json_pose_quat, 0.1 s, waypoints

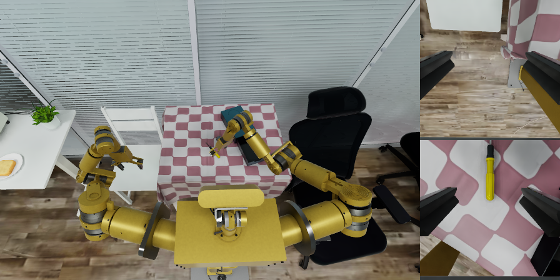R 482 -4 77, 20 16 -97, 59 -80 -1, 82. L 356 483 127, 2 -2 -100, 1 -100 2, 91. Camera -175 49 1240, 54 0 -84, -2 -100 -1
{"right": {"position": [0.482, -0.004, 0.077], "rotation": [0.043, -0.942, -0.309, -0.121], "gripper": 0.082}, "left": {"position": [0.356, 0.483, 0.127], "rotation": [0.010, 1.000, 0.007, 0.009], "gripper": 0.091}}

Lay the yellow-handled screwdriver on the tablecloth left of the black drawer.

{"right": {"position": [0.482, -0.006, 0.090], "rotation": [0.039, -0.943, -0.307, -0.124], "gripper": 0.091}, "left": {"position": [0.356, 0.483, 0.128], "rotation": [0.011, 1.000, 0.008, 0.010]}}
